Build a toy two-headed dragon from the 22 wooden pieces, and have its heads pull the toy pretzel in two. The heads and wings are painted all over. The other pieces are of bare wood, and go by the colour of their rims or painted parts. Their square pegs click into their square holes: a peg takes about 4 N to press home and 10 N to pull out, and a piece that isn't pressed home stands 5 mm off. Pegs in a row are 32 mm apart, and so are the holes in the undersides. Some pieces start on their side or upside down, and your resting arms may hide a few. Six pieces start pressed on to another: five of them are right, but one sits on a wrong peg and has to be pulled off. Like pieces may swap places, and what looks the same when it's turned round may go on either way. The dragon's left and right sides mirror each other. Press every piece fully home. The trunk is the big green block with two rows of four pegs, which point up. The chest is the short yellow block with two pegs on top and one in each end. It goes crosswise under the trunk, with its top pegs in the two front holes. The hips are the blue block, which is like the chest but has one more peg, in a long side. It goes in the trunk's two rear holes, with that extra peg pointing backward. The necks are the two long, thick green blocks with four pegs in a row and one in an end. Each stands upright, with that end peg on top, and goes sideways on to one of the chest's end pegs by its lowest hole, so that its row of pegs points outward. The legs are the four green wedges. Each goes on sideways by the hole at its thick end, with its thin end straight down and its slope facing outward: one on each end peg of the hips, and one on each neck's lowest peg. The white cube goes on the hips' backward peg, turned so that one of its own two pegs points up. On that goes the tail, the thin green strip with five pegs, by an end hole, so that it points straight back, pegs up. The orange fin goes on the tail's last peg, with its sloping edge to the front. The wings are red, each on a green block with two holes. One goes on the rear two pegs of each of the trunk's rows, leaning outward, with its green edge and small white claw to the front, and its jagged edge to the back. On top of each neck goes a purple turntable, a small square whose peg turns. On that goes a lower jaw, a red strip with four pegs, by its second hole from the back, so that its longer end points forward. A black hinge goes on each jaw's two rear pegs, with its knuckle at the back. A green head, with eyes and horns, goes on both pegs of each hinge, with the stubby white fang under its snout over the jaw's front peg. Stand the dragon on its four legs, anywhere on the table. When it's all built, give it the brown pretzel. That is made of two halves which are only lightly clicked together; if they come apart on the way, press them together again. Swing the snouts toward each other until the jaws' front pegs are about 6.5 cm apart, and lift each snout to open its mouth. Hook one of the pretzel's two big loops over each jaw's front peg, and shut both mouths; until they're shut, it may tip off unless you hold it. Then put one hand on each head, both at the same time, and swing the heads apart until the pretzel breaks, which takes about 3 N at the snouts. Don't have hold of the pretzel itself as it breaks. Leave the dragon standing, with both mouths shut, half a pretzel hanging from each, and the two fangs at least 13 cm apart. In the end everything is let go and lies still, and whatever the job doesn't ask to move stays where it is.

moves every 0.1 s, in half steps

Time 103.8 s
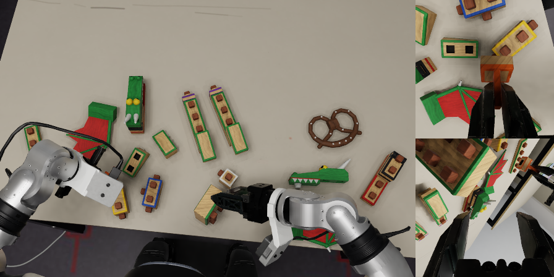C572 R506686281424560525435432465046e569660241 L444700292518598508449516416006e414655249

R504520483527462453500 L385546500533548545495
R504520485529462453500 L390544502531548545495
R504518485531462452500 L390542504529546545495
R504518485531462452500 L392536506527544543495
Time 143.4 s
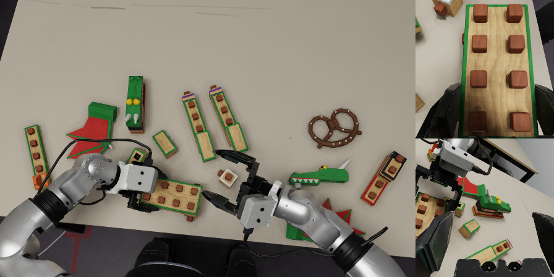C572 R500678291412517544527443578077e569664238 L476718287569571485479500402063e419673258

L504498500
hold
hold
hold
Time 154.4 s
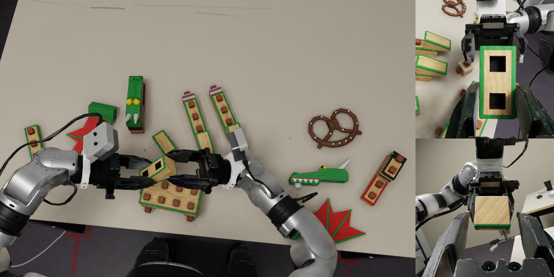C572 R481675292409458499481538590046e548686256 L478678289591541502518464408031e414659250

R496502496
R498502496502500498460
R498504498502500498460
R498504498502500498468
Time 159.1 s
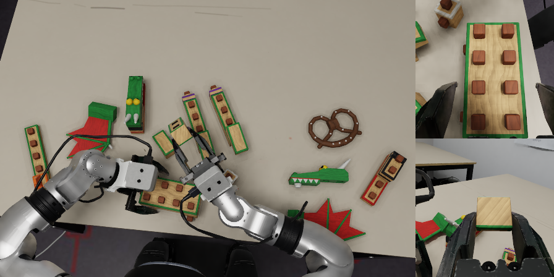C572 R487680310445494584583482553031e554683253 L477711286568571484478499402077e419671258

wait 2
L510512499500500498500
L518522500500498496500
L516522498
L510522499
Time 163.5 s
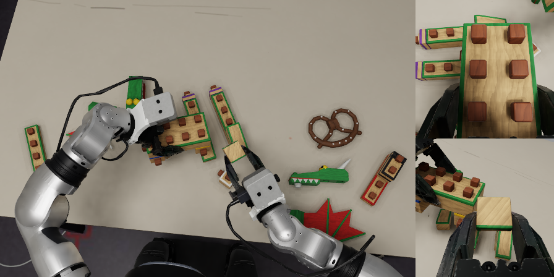C572 R511679301458526587588488546031e569664239 L488694315566574513525494403064e434664273

R453544511469502491490 L530440593517444512490
R436554521473492495490 L528426575528448499490
R433550531479486496490 L525418548533458486490
R439544535486486498490 L539410526534472478490
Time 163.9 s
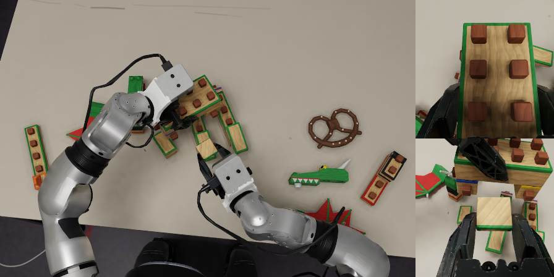C572 R498685304452537580584494554031e562670251 L492685327556572541553507415064e443661277

R463530530492492497490 L533430509526484481490
R481520526496498496490 L524452497517492488490e508512503
R498510516 L515468494509498493490
R501506508 L510474497508502495490
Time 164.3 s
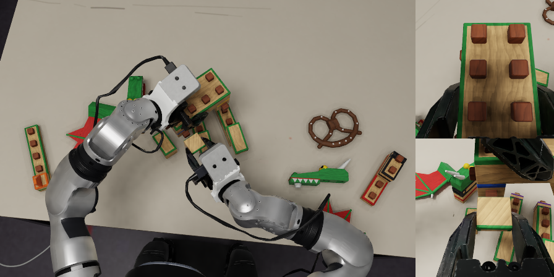C572 R494687307450539577583496556031e558672255 L496681327558566548558509419064e444663277

R505504506 L501476506508500499490
R504504504 L504480504508500499490
R504504504 L502480504508500499490
R502502504 L504478504508502497490
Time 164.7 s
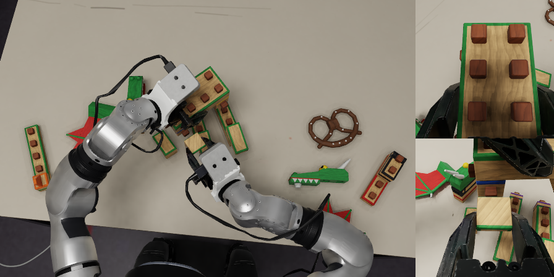C572 R494688307450539577583495556031e558672255 L496680327558565549558510419064e444663277

R502502504 L504482502506502497490
L502486502
L500492502
L500494502
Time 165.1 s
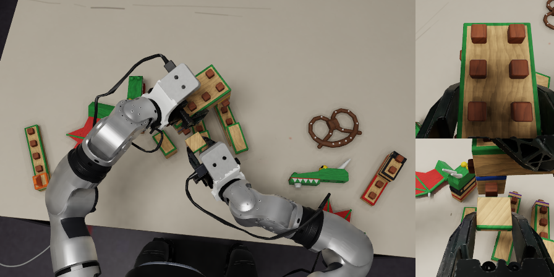C572 R494688307451540577583495555031e558672256 L496678327559564550557511419064e444663277

hold
hold
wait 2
R500496500502496500490
R498494500502494500490
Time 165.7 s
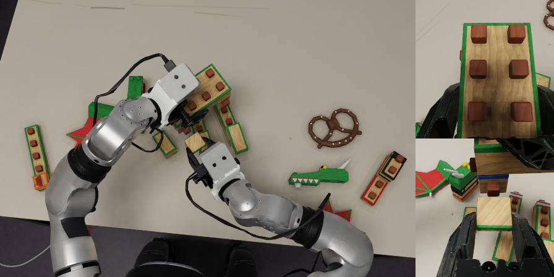C572 R494688307450540577582495557031e558672256 L496678327559563550558511419064e444663277

R500492502504494500490
R500490502504494502490
R499490506
R497492512
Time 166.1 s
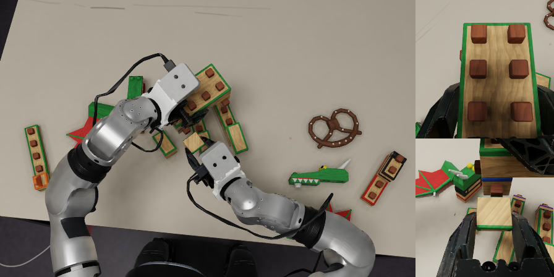C572 R493687307447539575580494560031e559671255 L496678328559563550558511419064e444663277

R497494512
R499496508
R500496504
hold
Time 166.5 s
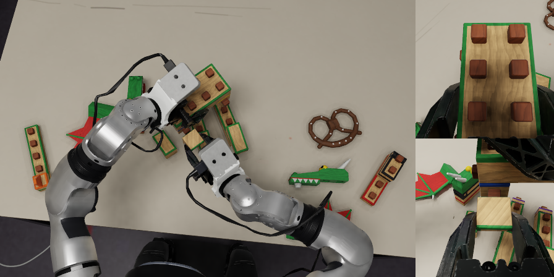C572 R493687309447538575580495559031e558671256 L496678328559563550558511419064e444663277

R498496502
R498496504
R499496506
R499498506
R497498506
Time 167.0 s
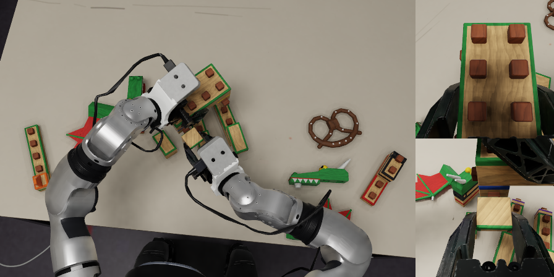C572 R493686309447538575580494559031e557671257 L496678328559563550558511419064e444663277

R497498506
R496498504
hold
hold
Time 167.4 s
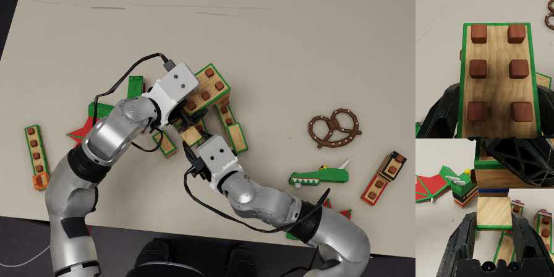C572 R492686310447538576580494559031e557671257 L496678328558563551558511419064e444663277

hold
R496494504502500500490 L509502491496506498490
R493488511504500502490 L518504482494510497490
R491484513506502503490 L525508475491512495490
R490482515507502505490 L533510466489516493490
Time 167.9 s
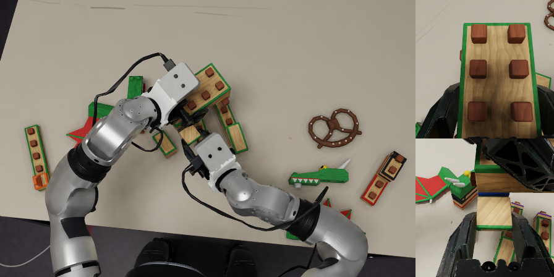C572 R491686311447538576580493559031e556671258 L496678328559563550558511419064e444662277

R491480511507502505490 L535510466487518493490
R495480509507500505490 L534510464487518493490
R495480507507500505490 L532510464487518495490
R495480507507500505490 L532510464487518495490
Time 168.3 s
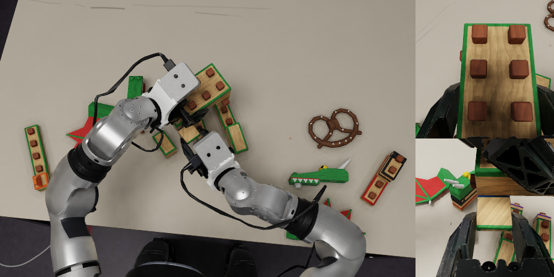C572 R491686312448538576581493559032e555671258 L496678328559563551558511419064e444663277

R496486504505500506490 L525508473490514497490
R496488502502500504490 L520506478492510497490
R496490500 L514506482494508499490
R498494500 L511504487496506498490
R498496500500500502490 L507504489498506500490
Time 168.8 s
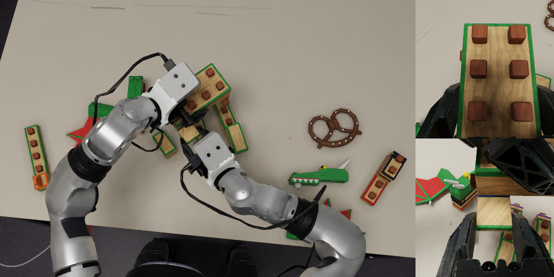C572 R491686312447537576581493559031e555671258 L496678328559563551558511419064e444662277

R498498500 L503504494498504500490
R500500498498500500490 L502504496500502500490
L500504498
L502502498
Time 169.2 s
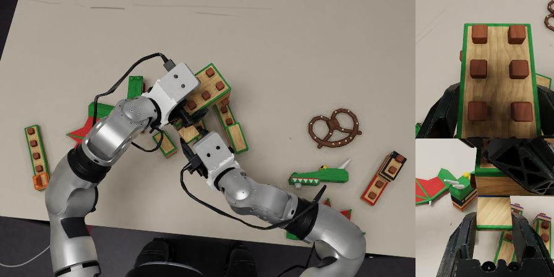C572 R491686312447537576580493559031e555671258 L496678328559563551558511419064e444663277

L502504496
L502504496
L502504496
L502504496
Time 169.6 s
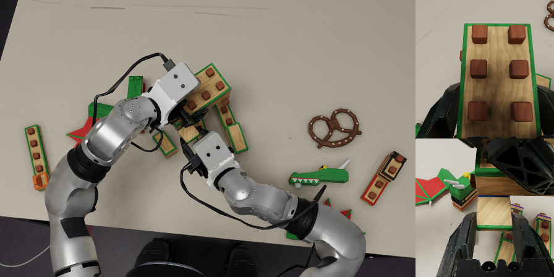C572 R491686312447538576581493559031e555671259 L496678328559563551558511419064e444662277

L502504496
L502504498
L502504498
hold
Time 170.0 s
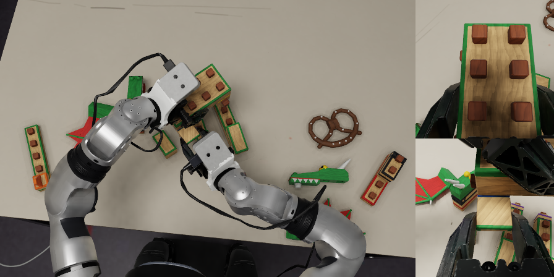C572 R491686311447538576581493559031e555671259 L496678328559563550557511419064e444663277

hold
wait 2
R500498502500500500516
R500498502500500500516
R500500502500500500513
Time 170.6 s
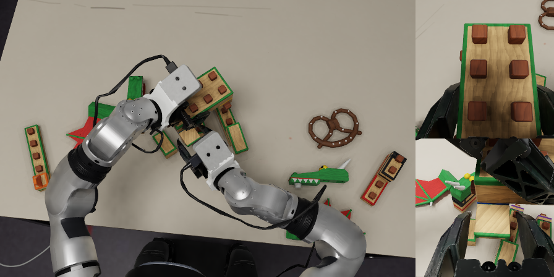C572 R491685312447537576581494559045e555671259 L497678326561563548555510417064e444663277

R502504500 L495498507
R502504500 L494496505
R502504500 L496496504
L498496502
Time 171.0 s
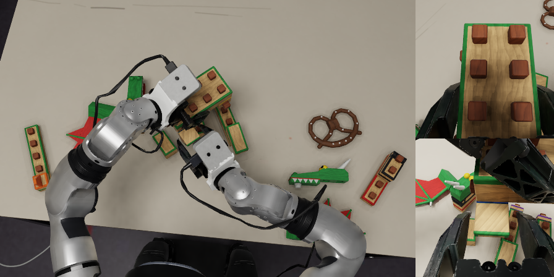C572 R491685312447538576581494559045e555671258 L497679327560564549556510418064e444663277

R504500496 L498496502
R507498491 L500496500
R514490476 L500496500
R518486466 L500496502500498498490
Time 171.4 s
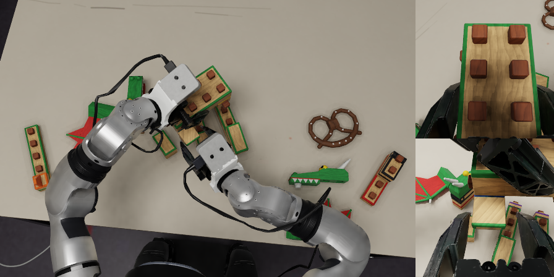C572 R493684310448538576581493558045e557670257 L497679327560563549557510418064e443663277

R522492459494496497500 L497494506496490484490
R524502457487494491500 L493492509493482471490
R520518466480492486500 L495490509489478455490
R515526472478492484500 L497486508488478449490
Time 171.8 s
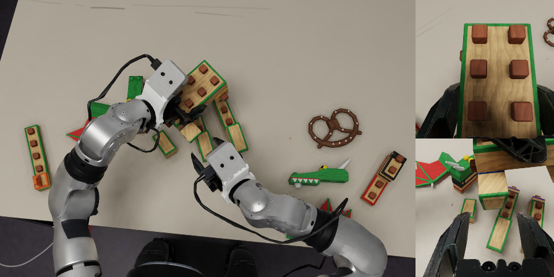C572 R498685304449546572579493561045e561667253 L495678329563556554567496426064e443669276

R512534479478492484500 L499480508490478445490
R518538482476494484500 L497478510490478445490
R520544484476494482500 L499476508490480445490
R520544484476494482500 L501474506490480443490
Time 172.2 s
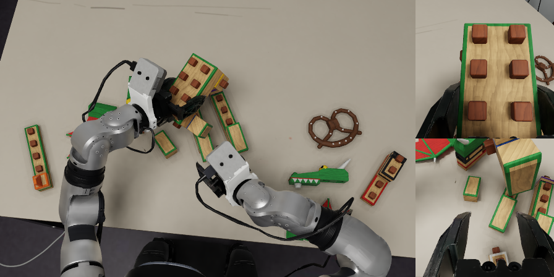C572 R500690301451559564576493565045e562664253 L494677332569539561572469438064e444679274

R520546484476494482500 L502476504490480443490
R522546484474494483500 L504474502488482443490
R525546485474494483500 L506472501488482445490
R525548485476494482500 L510474499488482445490
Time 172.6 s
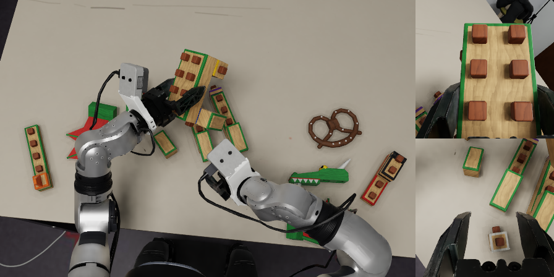C572 R504697299455572553573495569045e561663254 L494674333570522568565442451064e449687271

R525550485476492480500 L514474497486482445490
R525548487476492480500 L514472497486482445490
R527548491476490478500 L516468496486480447490
R529548491473490477500e482510520 L520468496486478447490
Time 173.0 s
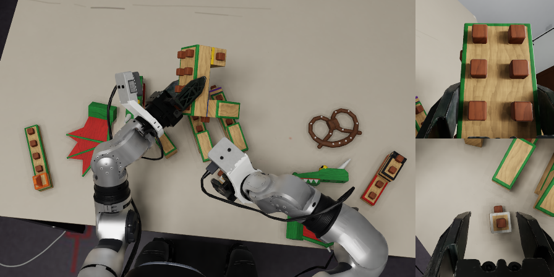C572 R508705296460583538568499573045e559662256 L496670334564507576548419467064e457694267

R531548493471490475500e476508525 L524464495488476449490
R534546496469490473500 L524464495489476451490e560514473
R534546500471490473500 L520466498490474459490e556508476
R532554499471490471500 L522468496492476463490
